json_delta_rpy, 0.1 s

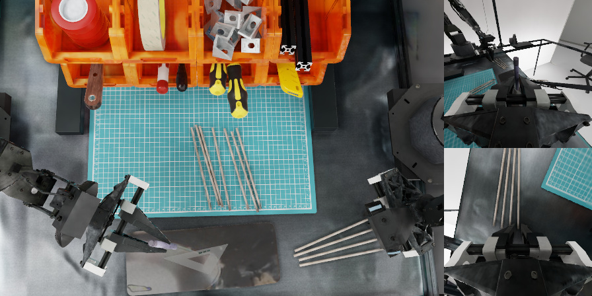R -163 -324 14, -12 32 -94, 93 36 0, 14. L -195 72 144, -44 -88 -18, -89 45 0, 7. Camera -167 8 791, 19 -5 -98, -3 -100 5

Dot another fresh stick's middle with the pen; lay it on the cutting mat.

{"right": {"position": {"x": 0.0, "y": 0.0, "z": -0.7}, "grip": 0.22}, "left": {"grip": 0.00}}
